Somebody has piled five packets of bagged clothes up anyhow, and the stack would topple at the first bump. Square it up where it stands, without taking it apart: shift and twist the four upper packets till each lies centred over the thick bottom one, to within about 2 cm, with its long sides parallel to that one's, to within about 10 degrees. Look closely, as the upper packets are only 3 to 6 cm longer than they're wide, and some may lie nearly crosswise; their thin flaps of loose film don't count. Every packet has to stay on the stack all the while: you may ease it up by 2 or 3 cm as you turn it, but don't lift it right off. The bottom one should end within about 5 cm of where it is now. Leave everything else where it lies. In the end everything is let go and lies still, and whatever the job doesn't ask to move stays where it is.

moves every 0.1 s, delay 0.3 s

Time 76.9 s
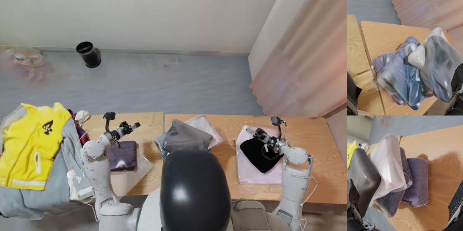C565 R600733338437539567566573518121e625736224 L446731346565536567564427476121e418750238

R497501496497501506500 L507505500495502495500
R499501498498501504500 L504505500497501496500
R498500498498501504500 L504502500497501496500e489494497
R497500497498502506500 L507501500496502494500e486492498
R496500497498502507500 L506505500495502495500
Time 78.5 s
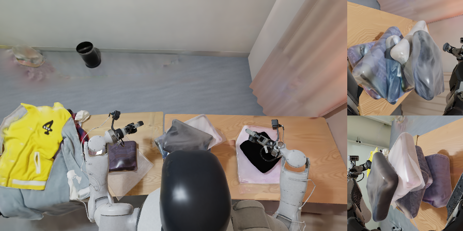C565 R595732334433531567550586509112e624737219 L454733346577533555547413486113e411745240

R470509480494497502476 L521510500492506500474
R469510478492496502478 L522510498492507500476
R470511478492496502486 L522507498493507500485
R469511480492496503476 L522507498493507500474e493489516
R468512481491496503478 L523507498493508499476e492487516
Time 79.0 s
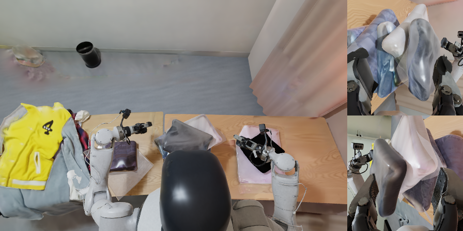C565 R579735326429536561547588503068e621738214 L466737345583538541545411492070e407741246

R469511482491495503486 L519509499493507501484
R469511484491495502475 L519509498493506500473
R471510488491496502477 L518507498493506500476
R474508491493496502485 L516506498494505500485e496490514
R479506493495497502500 L513503499496504500500e493488511
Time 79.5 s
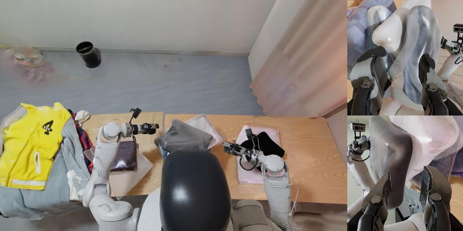C565 R564740317423540550543590493035e620738212 L476741343587542525544410498034e406738254

R486504495496498501500 L506505500497503501500
R488503497497498501484 L506504500498502500485
R489503499497498501484 L506503499498502500485
R489503499497499501493 L507502498498502500494e494492505
R492503500 L505501499498502500500e492490505
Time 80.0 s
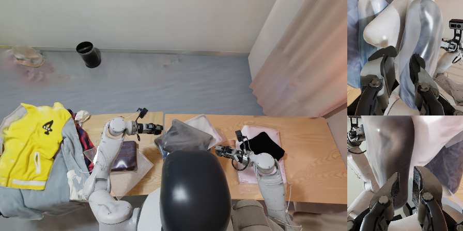C565 R554744314420543542541590486013e620739214 L482743342589544515544410502011e406734260

R492503499498499500500 L502503500
R492503499 L503503500499501500500
R492502499498498501500 L504502500
R493502499 L504501500499501500500e496493505
R497502499 L503501500e495492504
